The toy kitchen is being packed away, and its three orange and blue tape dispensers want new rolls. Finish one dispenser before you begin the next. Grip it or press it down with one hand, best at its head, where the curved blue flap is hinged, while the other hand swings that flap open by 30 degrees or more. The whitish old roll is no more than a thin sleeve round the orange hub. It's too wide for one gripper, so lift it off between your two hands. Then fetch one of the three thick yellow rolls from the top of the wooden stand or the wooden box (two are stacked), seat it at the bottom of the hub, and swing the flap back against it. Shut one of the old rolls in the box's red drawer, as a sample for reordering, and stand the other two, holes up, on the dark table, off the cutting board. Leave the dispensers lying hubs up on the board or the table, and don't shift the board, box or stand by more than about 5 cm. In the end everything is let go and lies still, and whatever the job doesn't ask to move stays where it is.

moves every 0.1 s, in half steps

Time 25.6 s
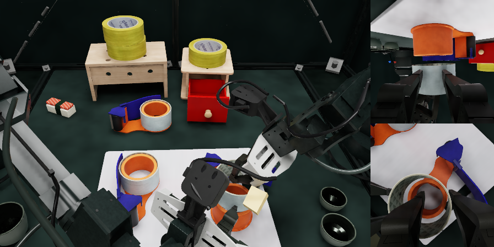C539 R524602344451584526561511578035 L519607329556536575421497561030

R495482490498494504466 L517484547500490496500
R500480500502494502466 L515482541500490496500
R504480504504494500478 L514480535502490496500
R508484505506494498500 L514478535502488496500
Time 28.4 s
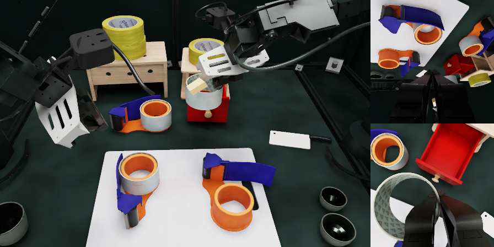C539 R518588400473583548589502546002 L465581348546580539453484587000

R511496577500518500499 L421532511489524515500
R513496577500518500499 L421536509489524515500
R517498577500518500499 L421542507489524515500
R519502577500518500499 L424546505489526513500
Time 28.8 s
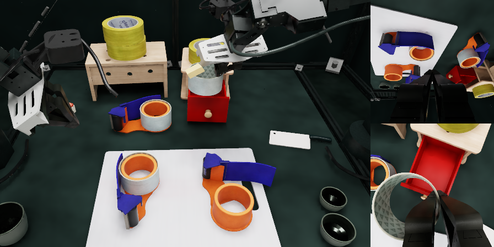C539 R520588411478584550593502537002 L453584352545585528463489592000

R517502571500516500499 L430546503489524511500
R515504551502512498499 L452538497493518510500
R514508539502508498499 L462536496495514510500
R512512533500506498499 L464538494497516510500
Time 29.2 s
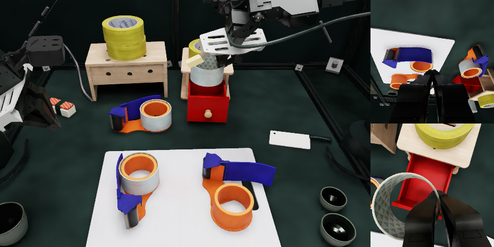C539 R522588420481583552595503530002 L443588354545587518473495596000

R516514533500508498499 L466538494497516508500
R518516533500508496499 L473536490497514508500
R518516525500506496499 L477532490499512508500
R517514521500506496499 L481528491499510508500
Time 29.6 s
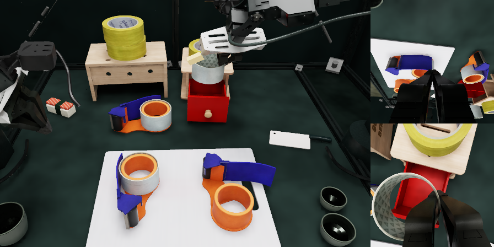C539 R523589424482583553596503527002 L439591355545588513477497597000

R515514519500506496499 L483526489499510508500
R513512519500504496499 L485526489499510508500
R515514519500506496499 L485526489501510508500
R515514519498506496499 L485526489501510508500
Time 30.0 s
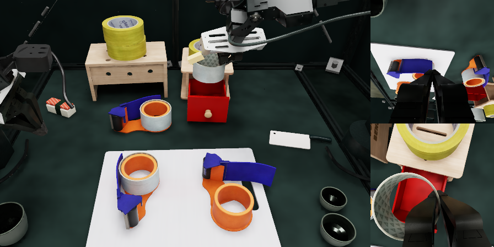C539 R524590427484583553597502525002 L436593355545589510480500598000

R513512513 L491522489503510508500
R511510509 L495520488503508508500
R510510507 L497518488503506508500
R510510507 L499518486504506506500
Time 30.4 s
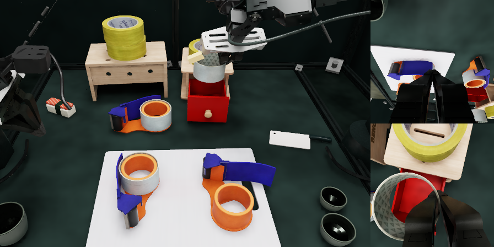C539 R525591427485583553597502524002 L435593356545589509481500598000

R510510505 L499518488504506506500
R508506505 L499516486504506506500
R504504502 L499514490504504506500
L499510492502504504500
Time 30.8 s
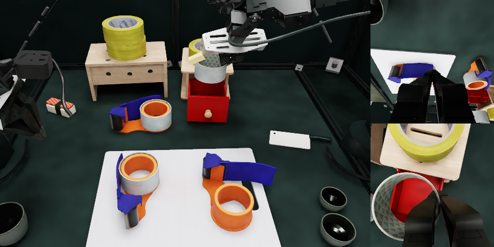C539 R525591428486584553597502523002 L435595355543590509482498598000

L498504494
L500502496
hold
hold
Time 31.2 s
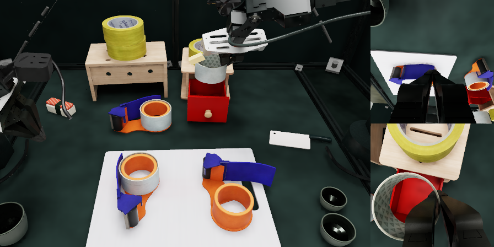C539 R526592428486584553597502523002 L435595354543590509483498599000

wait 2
R496526496
R493552492
R492562493
R494562494
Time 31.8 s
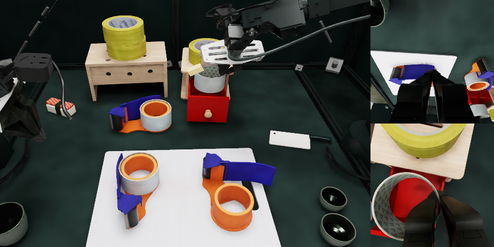C539 R526600428487584553598501522002 L435595354543590509483498599000

R496562494
R496560494
R495550492
R494536494
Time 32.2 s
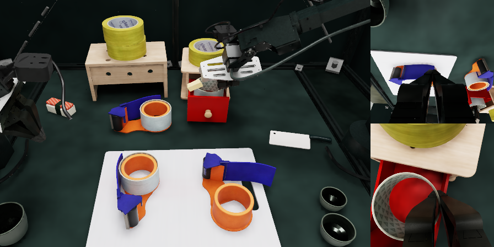C539 R526610428487584553598501522002 L435595354543590509483498599000

R494518494
R496508494
R497504492
R499502492
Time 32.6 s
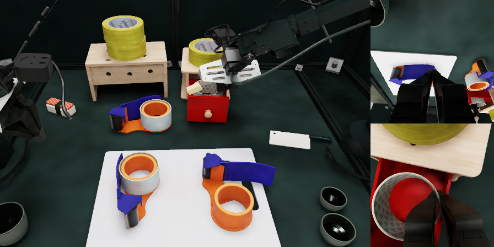C539 R525611428487584553597501523002 L435595354543590509483498599000

R499502492500498500514
R498502494500498500510
R500502494500500500507
R504502500
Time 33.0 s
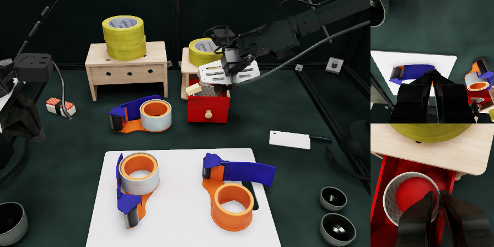C539 R524611427485583553597502524011 L435595354543590509483498599000

R504502498
R504502498
R504472500
R502440502
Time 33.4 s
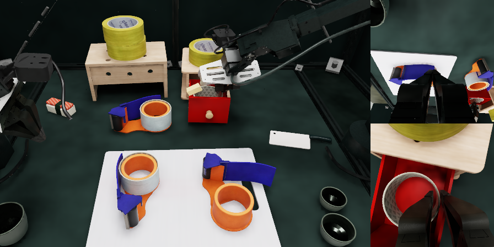C539 R525610427487584553597500523011 L435595354543590509483498599000

R500416502
R492424503502500506500
R503424492501500508500
R515422481504500506500
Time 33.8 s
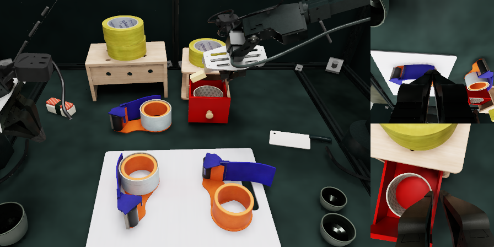C539 R528600426490584553598499521011 L435595354543590509483498599000

R522412471504500506500
R512430475504498506500
R513446461504504506500
R517452447504508504500
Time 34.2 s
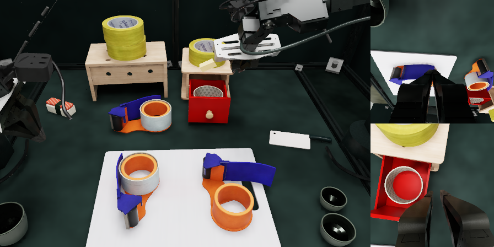C539 R534591421492584554598498518011 L435595354543590509483498599000

R520450431504512504500
R513462451502508504500
R495488452506512506489
R484510445510518507489
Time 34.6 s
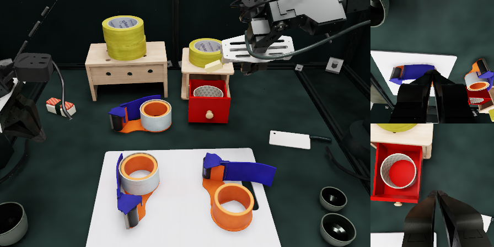C539 R538589411497582556600499508001 L435595354543590509483498599000

R478522434512518505500
R465536448512512505500
R454546465512508505500
R450554475510508505500
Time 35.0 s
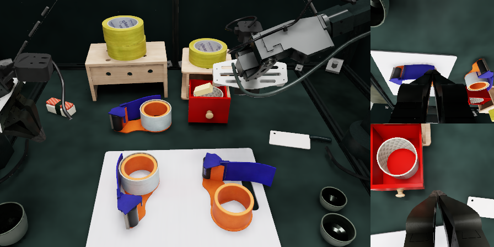C539 R534598402503579562600498498000 L435595354543590509483498599000

R457538481508504507500
R461532489504500506500
R462528496502498506500
R462526498502498506500
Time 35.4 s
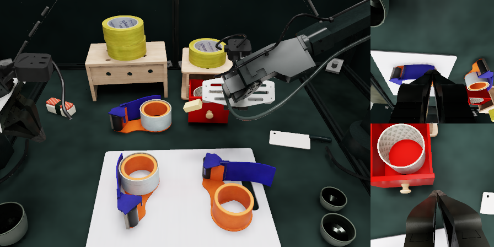C539 R530605400503577563600499496000 L435595354543590509483498599000

R466520500
R470514500
R474508500
R476506500
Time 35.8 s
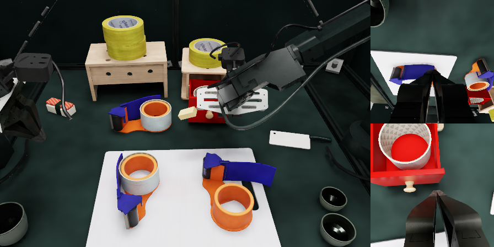C539 R527610400503577564600499496000 L435595354543590509483498599000

R476504500500500506500
R476504502500500506500
R476504502500500506500
R478500503500500506500
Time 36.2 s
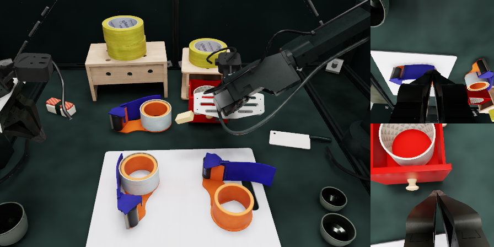C539 R526612400503577564600499496000 L435595354543590509483498599000

R482494503502500506500
R484492503502500506500
R484490503500500506500
R486490503
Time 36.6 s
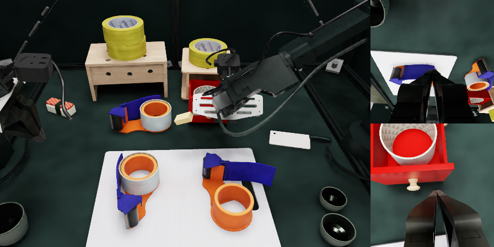C539 R525613400503577564600499496000 L435595354543590509483498599000

R486488503
R490492501
R494494502
R498496502
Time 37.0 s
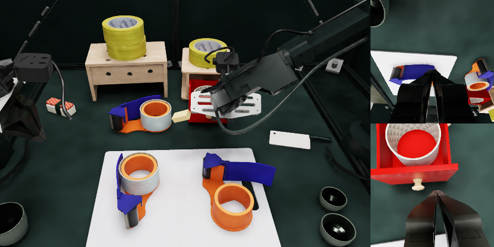C539 R524612400502577564600501496000 L435595354543590509483498599000

hold
hold
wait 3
R505510518
R512522537
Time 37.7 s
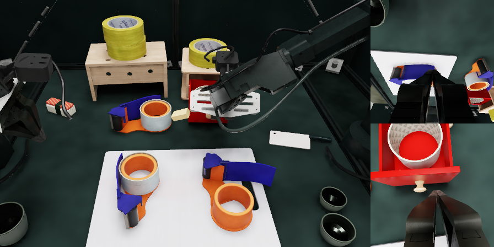C539 R523612402501577564600502496000 L435595354543590509483498599000

R512522559
R513516573
R511510579
R511506579
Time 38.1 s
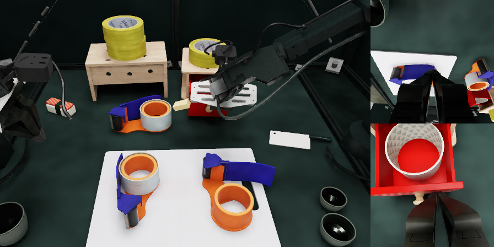C539 R523614414500577563600503496000 L435595354543590509483498599000

R511506579
R509506579
R509508579
R509508579
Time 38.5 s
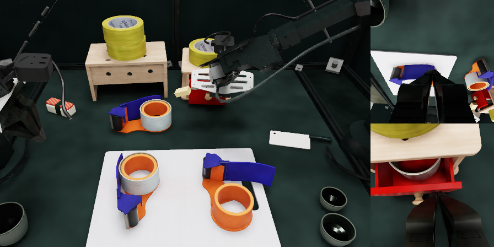C539 R524614428500577564600503496000 L435595354543590509483498599000

R505506570
R502508562
R502508536
R501508518
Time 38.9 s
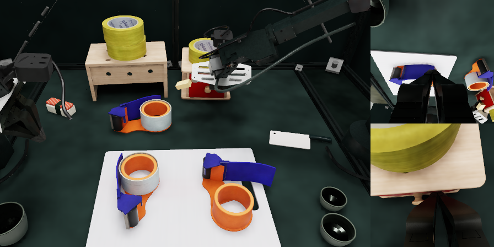C539 R524614435500577563600502497000 L435595354543590509483498599000

R505508516
R505506516
R504482474
R504456434
R509418428498496498500
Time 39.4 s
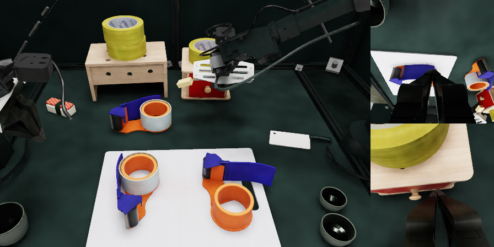C539 R526609431502577564600501495000 L435595354543590509483498599000

R506394432494486498500
R489398459486476497500
R468410472480470497500
R449428481480466497540
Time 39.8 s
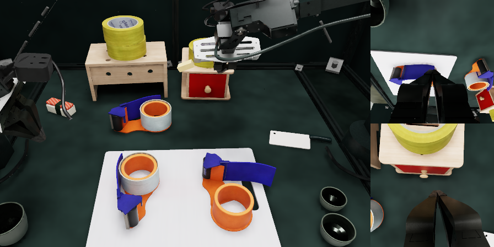C539 R522592423495582557599498512005 L435595354543590509483498599000

R443438488480466499540
R436446494482464503534
R430454497484462503514
R426460499488462503500
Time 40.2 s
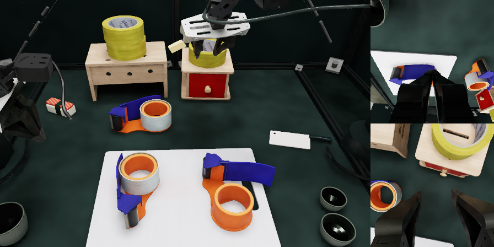C539 R511581423483587546594501534044 L435595354543590509483498599000

R424460501490460505500
R422462503493460508500
R421460507493460510500
R421462511497460512500
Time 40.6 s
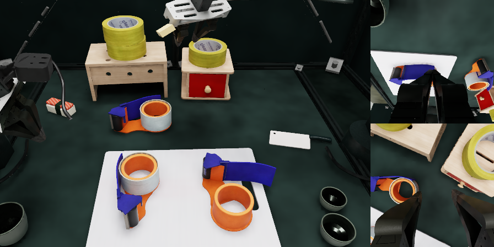C539 R499574424469588537582505557044 L435595354543590509483498599000

R421462513499460514500
R419464515501462514500
R419464517503462514500
R421466519507462516500
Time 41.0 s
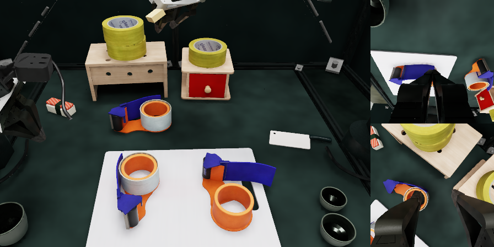C539 R485567428455584530565508575044 L435595354543590509483498599000

R420466523509462519500
R420470527511464519500
R420474531513464519500
R418482533515468521500
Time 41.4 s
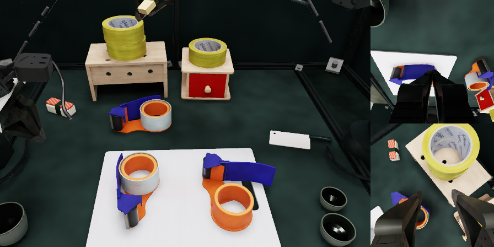C539 R472562433441577525546506589044 L435595354543590509483498599000

R424490533513472519500
R438496524509478517500
R451506515505486512500
R459512509503490510500
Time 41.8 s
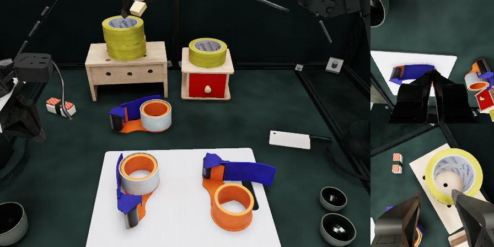C539 R463563439433571522534503594044 L435595354543590509483498599000

R463516508503494508500
R470512506502494506500
R474508502502494506500
R478506503502496506500
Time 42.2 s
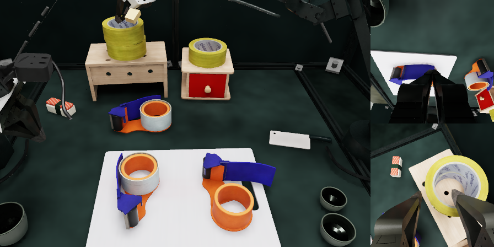C539 R459566440432570522532501595044 L435595354543590509483498599000

R482504503502496506500
R482502501500496506500
R482502503500496506500
R482502503
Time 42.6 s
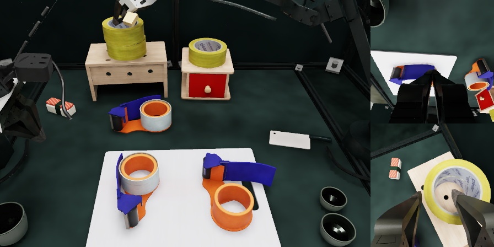C539 R457568441431569521530501595044 L435595354543590509483498599000

R486498499
R490496495
R494492496
R494492496
R494492494
